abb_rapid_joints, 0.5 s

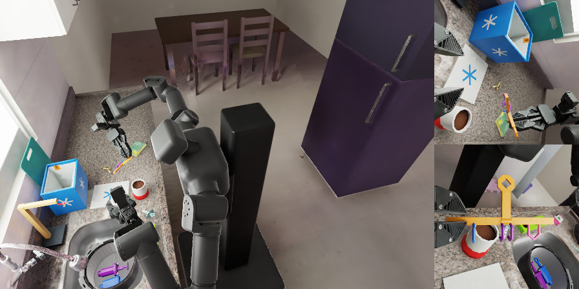R joints 43 -92 -32 -95 -53 24 96, 302 -350 180, -34 77 -55, 80 -7 -60, 12. L joints -28 47 -26 -149 74 60 7, 341 -37 237, 37 -83 -42, -91 -41 -1, 46. Camera 96 690 1164, -19 -70 -69, -96 26 0
T_ROB_R: MoveAbsJ [42.5,-92.3,-31.8,-95.0,-53.1,23.5,95.6], vmax, fine, tool0;
T_ROB_R: g_MoveTo 12.0;
T_ROB_L: MoveAbsJ [-28.4,47.1,-26.2,-148.7,74.0,60.4,6.9], vmax, fine, tool0;
T_ROB_L: g_MoveTo 46.3;

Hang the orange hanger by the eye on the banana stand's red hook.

T_ROB_R: MoveAbsJ [44.7,-95.5,-30.8,-96.7,-62.1,29.1,91.4], vmax, fine, tool0;
T_ROB_R: g_MoveTo 0.0;
T_ROB_L: MoveAbsJ [-28.2,47.2,-26.2,-148.5,73.8,60.2,6.8], vmax, fine, tool0;
T_ROB_L: g_MoveTo 44.9;
